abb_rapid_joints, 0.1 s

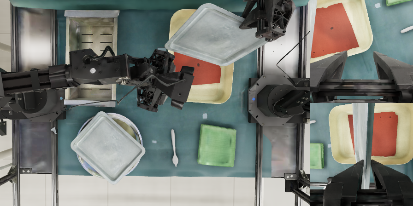R joints -53 -11 -2 25 95 -42, 197 -207 348, -16 42 -90, 98 -7 -20, 11. L joints 8 9 -9 -12 62 29, 38 -36 278, -11 -50 -86, -96 29 -5, 40. Camera 3 -3 859, -2 1 -100, 2 -100 -1
T_ROB_R: MoveAbsJ [-53.1,-11.1,-1.8,25.5,94.6,-41.8], vmax, fine, tool0;
T_ROB_R: g_MoveTo 10.6;
T_ROB_L: MoveAbsJ [8.3,8.8,-8.8,-11.8,61.6,29.0], vmax, fine, tool0;
T_ROB_L: g_MoveTo 39.6;

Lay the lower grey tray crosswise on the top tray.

T_ROB_R: g_MoveTo 0.0;
T_ROB_L: MoveAbsJ [17.0,-0.4,-0.8,-15.6,49.6,21.5], vmax, fine, tool0;
T_ROB_L: g_MoveTo 40.2;
